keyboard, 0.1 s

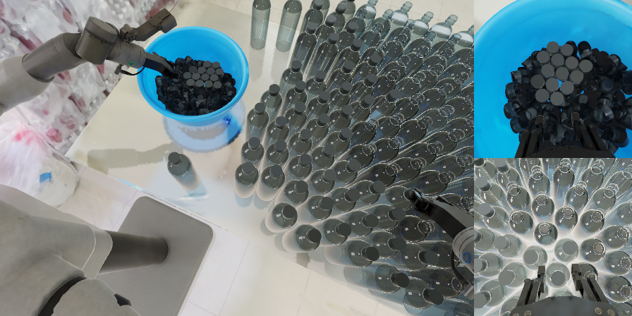R 354 472 88, 22 79 57, 94 -1 -35, 36. L -190 642 514, 46 81 36, 64 -2 -77, 38. Camera 788, 0 94 34, 100 0 0

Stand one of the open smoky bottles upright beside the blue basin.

R> d7 f6 s10 i3 e2 l1 x1 L> d5 f10 s1 k2 q3 j2 x1
